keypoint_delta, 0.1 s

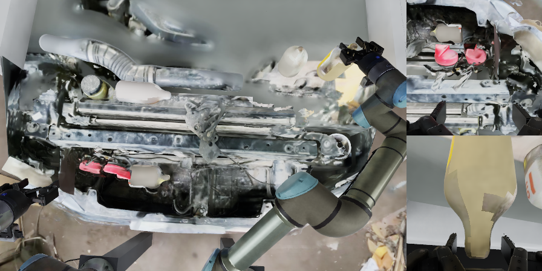R 551 945 561, -24 45 86, -96 4 -29, 63. L -479 820 37, 4 88 47, -100 0 7, 88. Camera 1530, 0 98 21, 100 0 0

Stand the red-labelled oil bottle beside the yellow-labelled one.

R506485481504500501496500498
